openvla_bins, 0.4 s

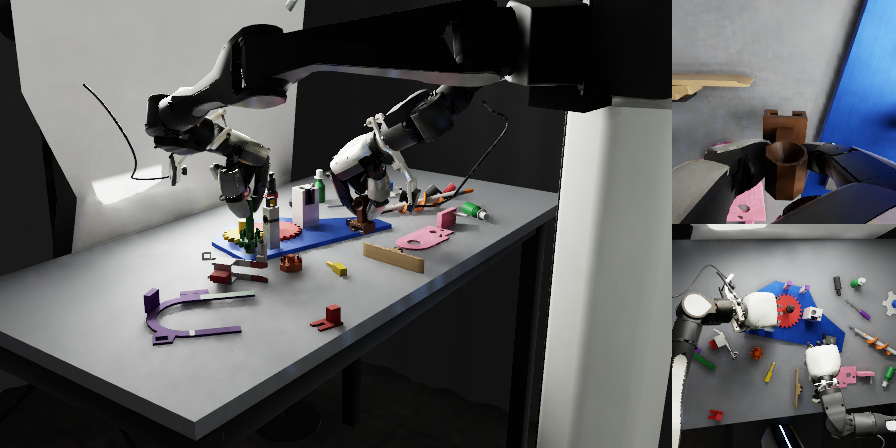R 53 -19 1451, 5 94 34, -75 -19 63, 13, tips -14 -90 78, -13 -51 83, -23 -74 14, -41 -74 7, -58 -73 -5. L -153 -24 1384, 31 94 15, 48 -29 83, 14, tips 14 -91 76, 14 -51 75, 18 -72 14, 35 -73 4, 53 -71 -3. Camera 492, 0 -95 -31

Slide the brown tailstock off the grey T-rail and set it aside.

129 141 133 129 127 128 0 128 128 128 128 128 128 128 128 128 128 128 128 128 128 128 128 128 128 128 128 128 55 128 128 128 128 128 128 128 128 128 128 128 128 128 128 128
